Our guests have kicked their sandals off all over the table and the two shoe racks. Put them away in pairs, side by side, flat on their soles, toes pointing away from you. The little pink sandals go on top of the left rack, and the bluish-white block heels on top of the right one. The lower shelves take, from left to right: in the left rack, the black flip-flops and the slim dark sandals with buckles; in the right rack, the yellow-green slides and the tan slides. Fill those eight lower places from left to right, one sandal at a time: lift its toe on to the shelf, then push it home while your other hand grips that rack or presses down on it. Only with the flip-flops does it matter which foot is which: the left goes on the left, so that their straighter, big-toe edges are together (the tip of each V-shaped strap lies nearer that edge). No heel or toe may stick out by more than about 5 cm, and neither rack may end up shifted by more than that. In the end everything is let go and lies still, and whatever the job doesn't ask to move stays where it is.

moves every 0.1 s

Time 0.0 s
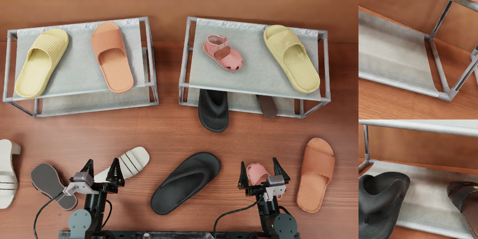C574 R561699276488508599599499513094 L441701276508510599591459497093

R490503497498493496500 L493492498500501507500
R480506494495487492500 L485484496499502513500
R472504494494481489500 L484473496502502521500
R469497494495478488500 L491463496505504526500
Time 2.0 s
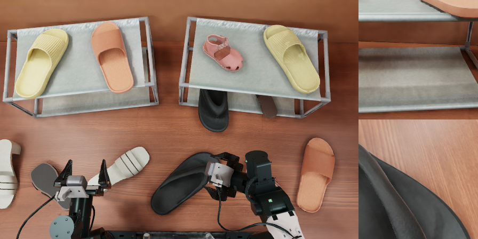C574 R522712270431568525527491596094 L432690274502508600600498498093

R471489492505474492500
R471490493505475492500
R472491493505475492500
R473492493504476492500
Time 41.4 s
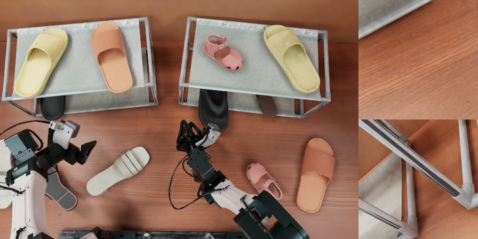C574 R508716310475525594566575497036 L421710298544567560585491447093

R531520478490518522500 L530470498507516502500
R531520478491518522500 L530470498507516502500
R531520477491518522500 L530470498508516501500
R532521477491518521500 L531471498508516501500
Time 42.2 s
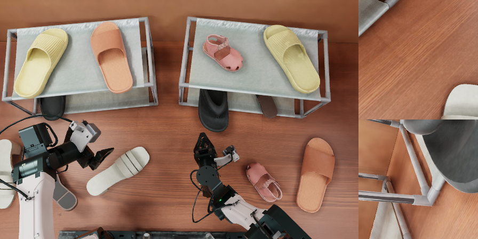C574 R521721299492529595523594473036 L441698294561564547565493425093

R525519481494513515500 L522477497506511500500
R519518485495510509500 L514481500506508500500
R518518486495509506500 L512483500506507500500
R517517485495508505500 L511483499505506500500
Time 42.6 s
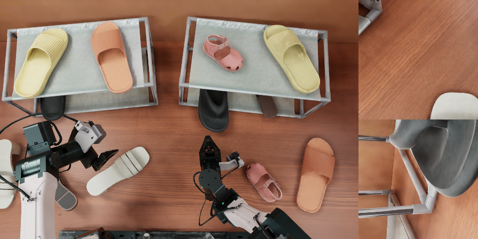C574 R524722297496530595508595470036 L445696293564563543560493420093

R517517485495507504500 L512483499505506500500
R516516486495507504500 L511483499505506500500
R516517486495507503500 L511484499505506500500
R516516486495507503500 L511484499505506500500
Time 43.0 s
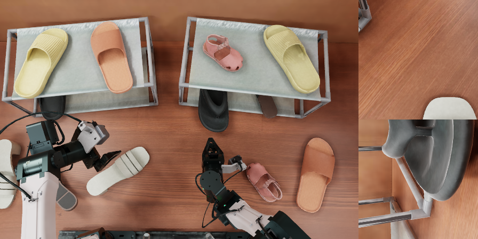C574 R526723295498532595500595468036 L448694292566563541556494418093

R516516486495506503500 L511484499505506500500
R514515487496505501500 L508485500505505500500
R512515489497504499500 L506487500505503500500
R511515490496503498500 L504488500504503500500
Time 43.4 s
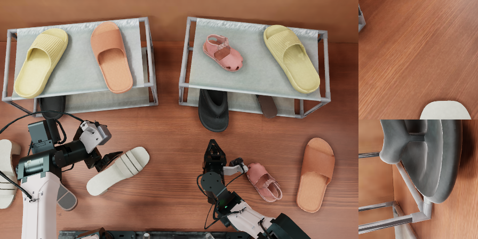C574 R527723294499532595495595468036 L449693292567562540554494416093

R511515490496503497500 L504489500504502500500
R510515490496503497500 L503489501504502500500
R510515490496503496500 L503490501504502500500
R508511493497502497500 L503491501503502500500
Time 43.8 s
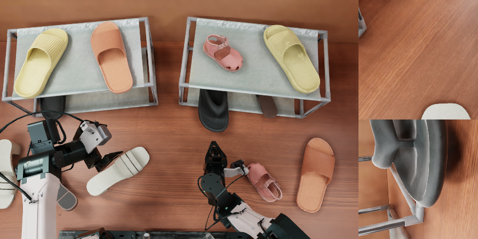C574 R528725292501534594495594466036 L450691292568562540554496416093

R506508496498501498500 L502494500
R504505497 L501497500
R502504499
R501502500
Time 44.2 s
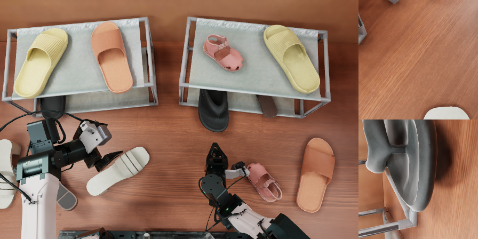C574 R529726291502535594496594465036 L450690292568561540552497415093

R501502500
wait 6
R499506507
R499511514500501500500
R498514520
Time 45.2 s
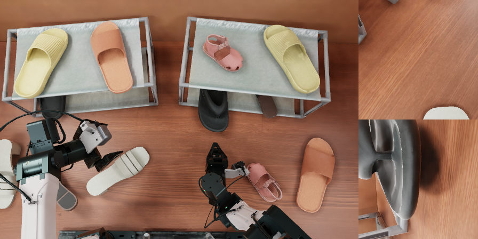C574 R531731292504537593497593464036 L450690292568561540552497415093

R495509525
R492504530503499501500
R491504530503499501500
R492503531
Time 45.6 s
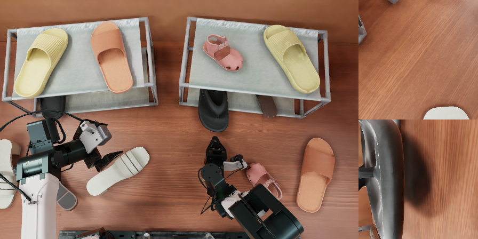C574 R531736300506537593495593464036 L450690292568561540552497415093

R493502531
R493498532503498501500
R493498532503497500500
R493496530503497500500
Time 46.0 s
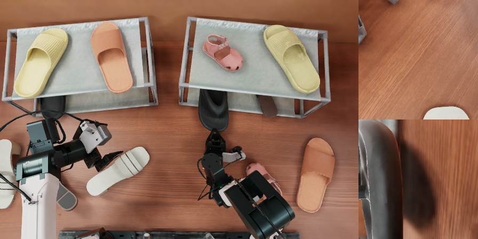C574 R531738308507536593495593464036 L450690292568561540552497415093

R493496528502497500500
R493495524502497500500
R493496521502497500500
R494497518502497500500
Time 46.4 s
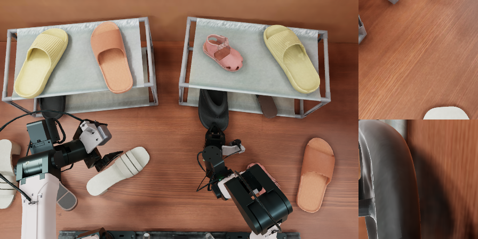C574 R531738313506536593495593464036 L450690292568561540552497415093

R494497516
R495495513
R495494511
R495495509
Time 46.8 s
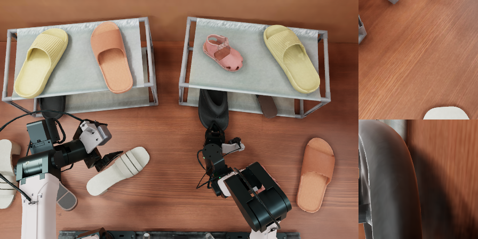C574 R531739315506536593495593464036 L450690292568561540552497415093

R495494509
R495492509504498500500
R495489509505498500500
R496487508506499500464
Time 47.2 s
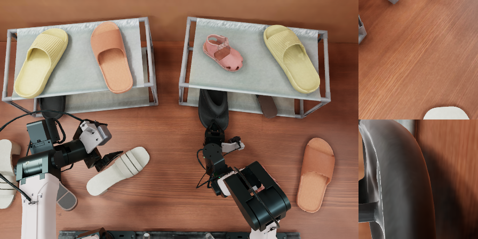C574 R531737316505533594495594468027 L450690292568561540552497415093

R497486507507499499464
R498489505506499499482
R499494501504499497483
R499496501503499498484
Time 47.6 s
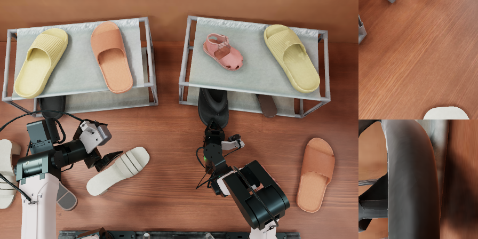C574 R530734318505526596494596474016 L450690292568561540552497415093

R500498500502499498484
hold
hold
R500496498
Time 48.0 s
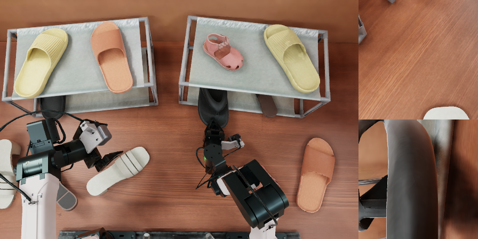C574 R530733318504525597495597475016 L450690292568561540552497415093

R500492497
R500487497
R500481496
R500476495
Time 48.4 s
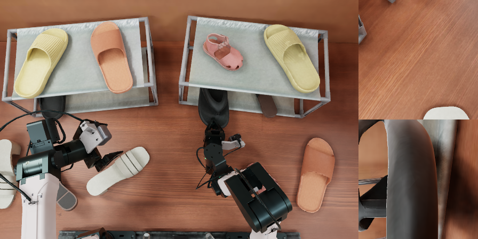C574 R530732317505527596496596473016 L450690292568561540552497415093

R500472495
R500475497
R499478499504501501490
R499483500503501501490
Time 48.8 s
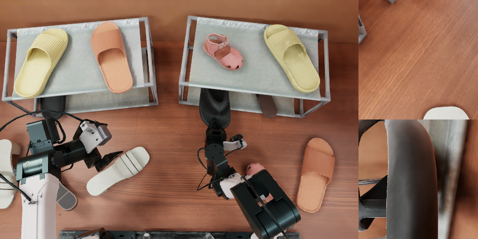C574 R531730316505529596497596471016 L450690292568561540552497415093

R499484500504501501490
R498482501505500502490
R498481501505501502490
R498485501504500502490
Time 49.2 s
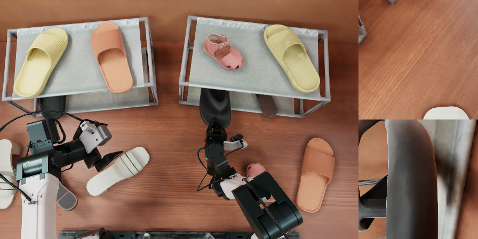C574 R531727316505527596496596473016 L450690292568561540552497415093

R499491500
R499497500
hold
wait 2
R502496495499498500490
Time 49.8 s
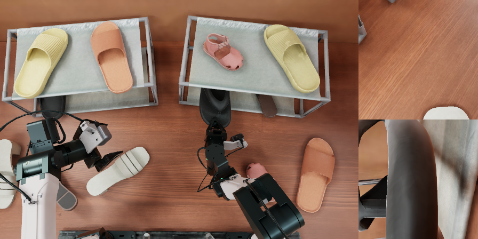C574 R531725316505526596496597474016 L450690292568561540552497415093

R505494490498496500490
R510488480495491499490
R513486474492487499490
R514484472492485500490
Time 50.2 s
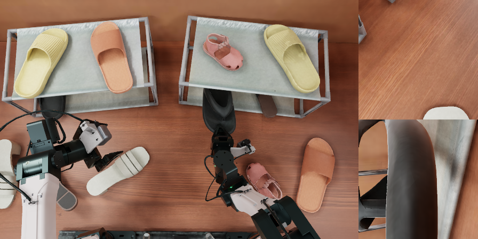C574 R535721308499532595500595468016 L450690292568561540552497415093

R511482476493484501490
R508486477493483501490
R508488477493481501490
R508488477493480501490
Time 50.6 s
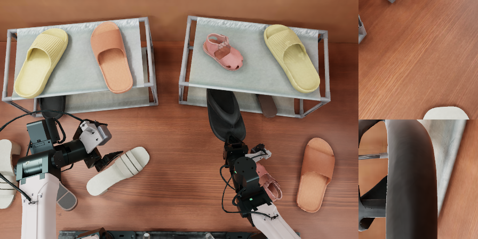C574 R542715299487540591504591460016 L450690292568561540552497415093

R508489477493478500490
R506488477494476500490
R506487478494473500490
R505483480496470500490
